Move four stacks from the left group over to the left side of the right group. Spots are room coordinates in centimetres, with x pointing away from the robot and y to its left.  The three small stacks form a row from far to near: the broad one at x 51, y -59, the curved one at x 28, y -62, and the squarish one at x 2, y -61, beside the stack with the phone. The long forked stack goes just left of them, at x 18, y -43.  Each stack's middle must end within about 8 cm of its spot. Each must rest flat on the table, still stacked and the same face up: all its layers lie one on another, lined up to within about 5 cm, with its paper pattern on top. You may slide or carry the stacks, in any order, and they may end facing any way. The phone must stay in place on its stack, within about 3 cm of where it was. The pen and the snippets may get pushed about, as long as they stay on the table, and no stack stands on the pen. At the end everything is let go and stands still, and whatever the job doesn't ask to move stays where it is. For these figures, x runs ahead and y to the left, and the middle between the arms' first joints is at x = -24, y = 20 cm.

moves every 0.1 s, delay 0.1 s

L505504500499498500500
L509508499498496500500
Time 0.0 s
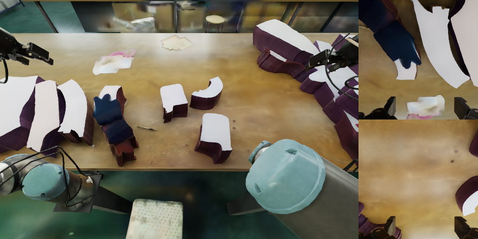C554 R633587374499588547400498502087 L368581377500587550400501500087

L522519498496489500495
L533529497494484499495
L550544496491476499490
L563556495489470498490
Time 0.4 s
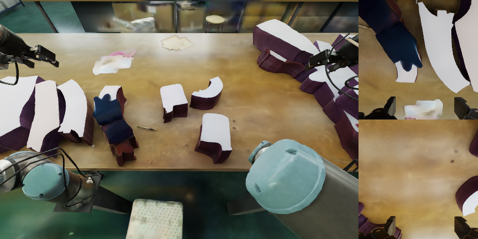C554 R633587374499588547400498502087 L372585376497588547400501492086

L574565493487465497487
L582572493486461496489
L586575492486459495486
L589578491486458494488
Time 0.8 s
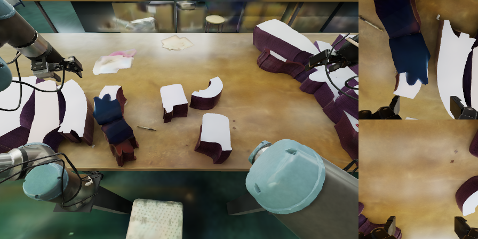C554 R633587374499588547400498502087 L389600375489593535406502465076

L590579490486457492485
L591580490487457491488
L592580491488457489486
L592580491489457488488
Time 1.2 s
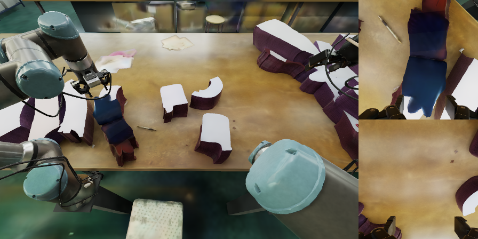C554 R633587374499588547400498502087 L410619374485597519424501435064

L591578491490458487486
L590577491491458487489
L581570492493462488488
L573563493494466488491
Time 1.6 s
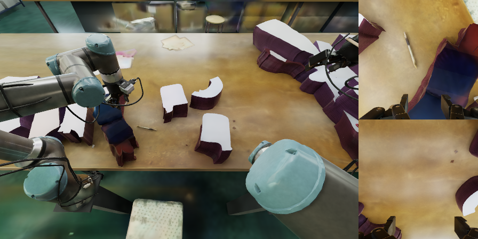C554 R633587374499588547400498502087 L432637372491599506451501413052

L557549495496474491493
L543537496497480493500
L528524497498487495500
L517514498499492497500
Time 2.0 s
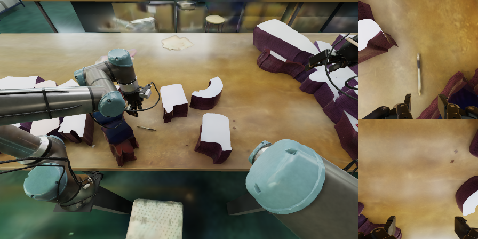C554 R633587374499588547400498502087 L447650370498600501474501404045

L509508499499496498500
L505504499
L502502499
hold
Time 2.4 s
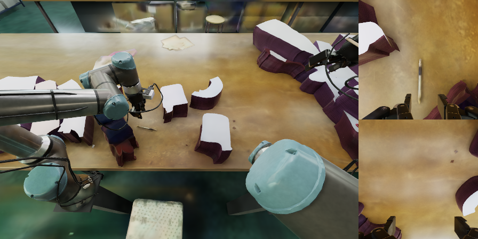C554 R633587374499588547400498502087 L450652370500600500478500402044

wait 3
R495503499499498500500 L500504500
R490506498498497500500 L500508501
R475514495495492500500 L500519501
R463522493493488500500 L500529501500501500500
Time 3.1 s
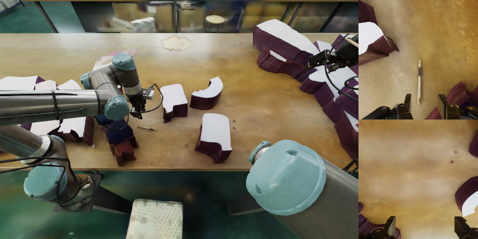C554 R632588373499589546400498501087 L450654370500600500479500402044

R444533489490481499500 L500544501
R430542487487476498500 L500556502500502500500
R417549484485472497500 L500564502
R409554482483469496500 L500568502500503500500
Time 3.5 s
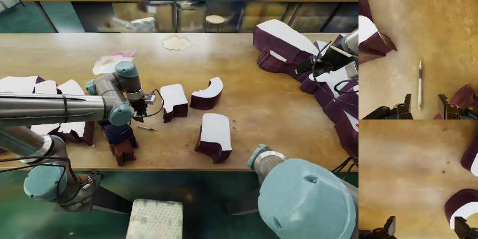C554 R620595372494592539401498488087 L450663370500600500478500402044

R405556481483468494500 L499565502
R403557480483467493500 L499560501
R402558480483467491500 L499549501
R401558479484466490500 L499539500
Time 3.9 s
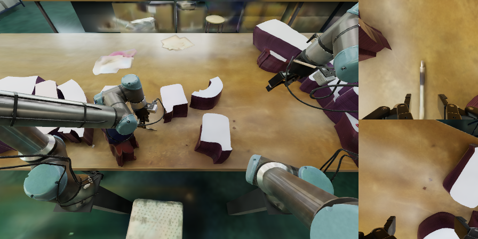C554 R598608368489597523407498463087 L450679370500600500477500403044

R401559479484466489500 L499527500
R401559479485466488500 L499518500
R401559479486466487500 L500511500500501501460
R401558480487466486500 L500506501500501501460
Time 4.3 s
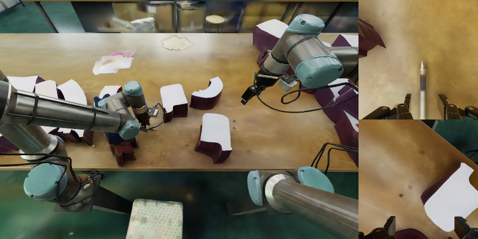C554 R574622363493600507421499438087 L450686370500600500476500403044

R401557480488466485500 L500503501500501500460
R401558480489466485500
R403557481491467484500 L500500501501501500466
R404557481492467484500 L500500501501501500481
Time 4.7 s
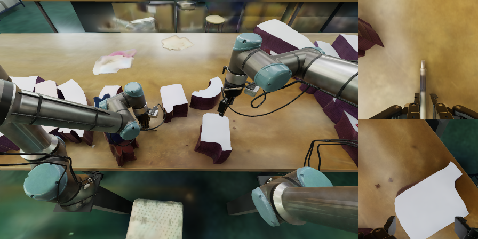C554 R550636359504600496442499419087 L450687370500600500476500403014

R413551483494470485500 L500500500501501500491
R422546485495473486500 L500500500500501500491
R439536488496479489500 L500500500500500500491
R454528491497484492500
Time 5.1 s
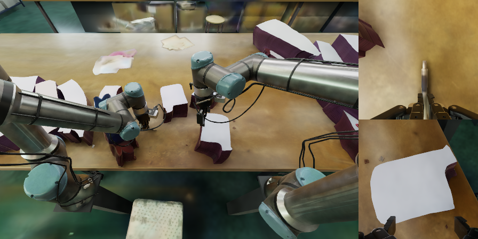C554 R529648355518598493464500407087 L450687371500600500475500403009

R470518493498490495500
R482511496499494497500
R490506498500497498500
R495503499
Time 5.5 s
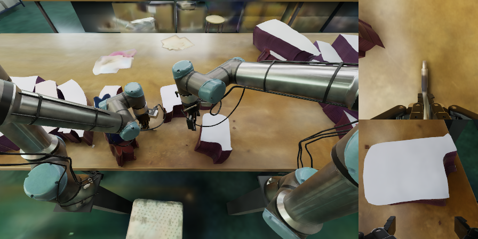C554 R521653354524597493473499404087 L450687371500600500475500403009

R498501500
hold
hold
hold
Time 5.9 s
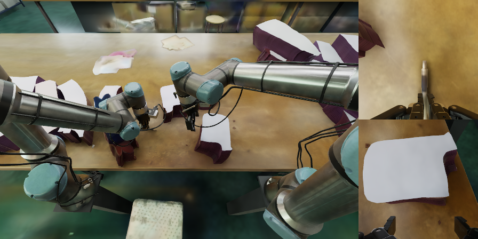C554 R520654354525597493474500403087 L450687371500600500476500403009

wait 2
R500505500 L500494500
R500510501 L500489500
R500525502 L500474500
R500538502 L501460501
R500553502 L500441501
R501564502 L500426502
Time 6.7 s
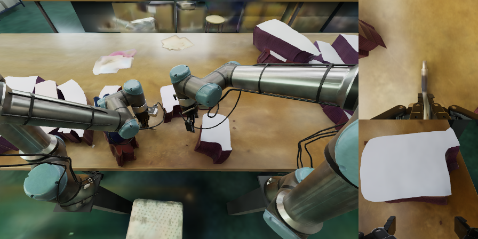C554 R520658354525597493474500403087 L450683370500600500476500403009

R503564501 L494421511
R506561500 L488421519
R511547498 L476433536500499500491
R516535496 L467445551500498500491
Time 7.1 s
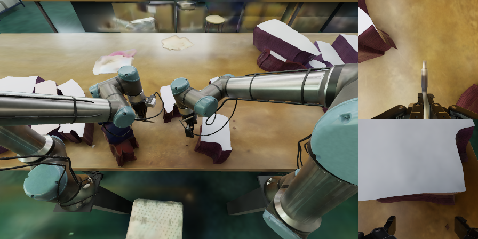C554 R520673354525597493474500403087 L449665373500600500476500403009

R525522495500497500500 L455462570500496500491
R534513493500494500500 L446476584501495500491
R547506493500489500500 L439487595500494500491
R558502494500485500500 L435494601501494500491
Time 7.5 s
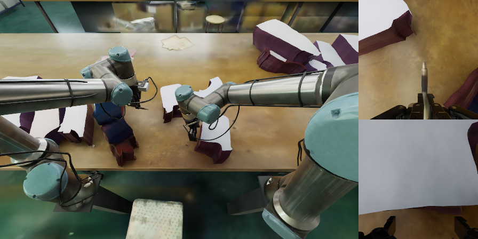C554 R525680353525597494476500403087 L440655388500600500479500402009

R572501496500480500500 L432497605500494500491
R583501499500477500500 L431499606500494500491
R590501504500475500500 L430500607500494500491
R595500509500474500500 L430500607500494500491
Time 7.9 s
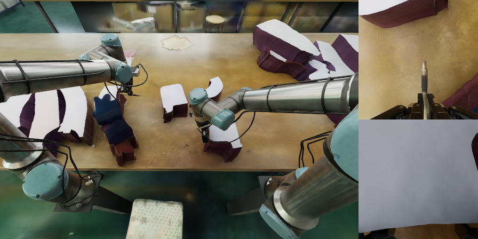C554 R541680352526597498491500400087 L425654413500600500485500401009

R596500516500475500500 L430500607500494500491
R597500521500476500500 L430500607500495500491
R596500528500478500500 L433505601501495500491
R595500533500479499500 L437510596501495500491
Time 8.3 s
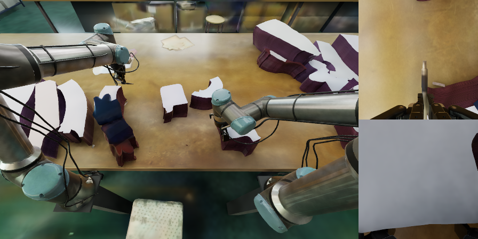C554 R564680356525597503512500401087 L409654439500600500490500400009

R592500539500481499500 L446523581501496500491
R591500543500482499500 L455535568500497500491
R588500548500484499500 L468552548
R586501552500486500500 L479565532
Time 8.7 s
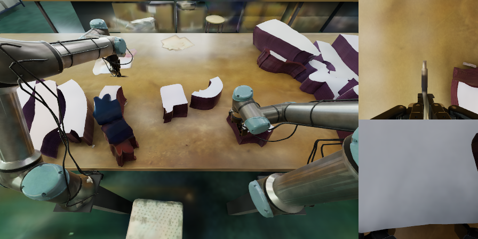C554 R586680365525597507529500404087 L396658459500600500494500400009

R583501556500487500500 L488571519
R582501559500489500500 L493573510
R579500562500490500500 L497564505
R577500565500491500500 L498556502
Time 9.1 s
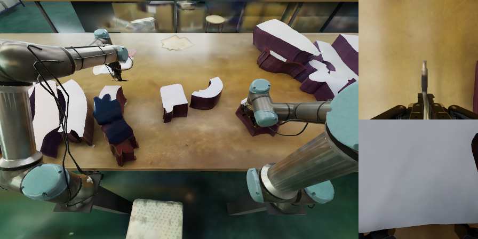C554 R606680378524597510539500408087 L392674465500600500495500400009

R575500568500493500500 L499540501
R573501570500494500500 L500528500
R571501572500496500500 L500518500500500500522
R569501574500497500500 L500511500500500500522
